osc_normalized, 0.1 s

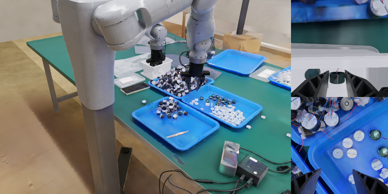R 438 -159 89, -1 -1 -100, 85 -52 0, 38. L 518 214 30, 0 0 -100, -100 0 0, 20. Camera -391 -798 651, 55 66 -51, 77 -63 0

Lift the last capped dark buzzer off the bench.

[-0.021, 0.015, 0.011, 0.000, 0.002, 0.027, 0.08, 0.002, 0.006, 0.004, 0.009, -0.002, -0.006, 0.31]
